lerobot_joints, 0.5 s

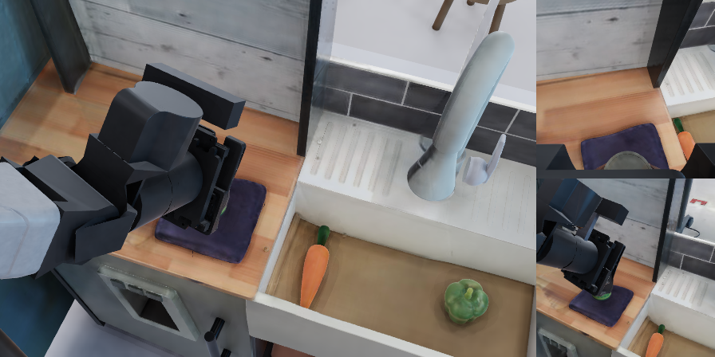R joints -21 69 23 3 -8 -7, 274 -88 188, 73 -14 -67, -18 -98 0, 37. Camera -10 -259 766, 49 17 -86, 32 -95 0
{"j1.pos": -21.4, "j2.pos": 69.2, "j3.pos": 23.0, "j4.pos": 3.1, "j5.pos": -8.1, "j6.pos": -7.4, "grip.pos": 51}

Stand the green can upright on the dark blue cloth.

{"j1.pos": -21.3, "j2.pos": 72.7, "j3.pos": 21.3, "j4.pos": 7.5, "j5.pos": -8.1, "j6.pos": -7.4, "grip.pos": 37}
